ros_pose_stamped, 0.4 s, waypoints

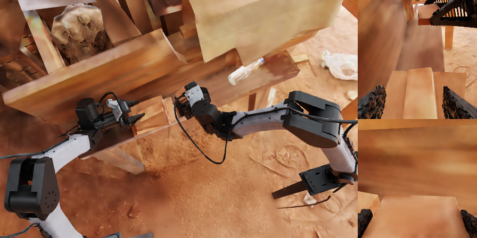R 426 -44 113, 94 23 -24, 24 -97 2, 82. L 430 145 106, 21 -94 -28, -97 -16 -17, 54. Camera -11 10 839, 43 0 -90, -28 -95 -13
right_pose: {position: {x: 0.4262, y: -0.0441, z: 0.1129}, orientation: {x: -0.780, y: -0.101, z: -0.613, w: 0.068}}
right_gripper: {position: 0.0823}
left_pose: {position: {x: 0.4304, y: 0.1450, z: 0.1060}, orientation: {x: 0.576, y: -0.553, z: 0.500, w: 0.334}}
left_gripper: {position: 0.0542}

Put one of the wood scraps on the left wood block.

right_pose: {position: {x: 0.4241, y: 0.0080, z: 0.1133}, orientation: {x: -0.786, y: -0.092, z: -0.610, w: 0.044}}
right_gripper: {position: 0.0419}
left_pose: {position: {x: 0.3935, y: 0.1756, z: 0.1343}, orientation: {x: 0.623, y: -0.498, z: 0.521, w: 0.305}}
left_gripper: {position: 0.0660}
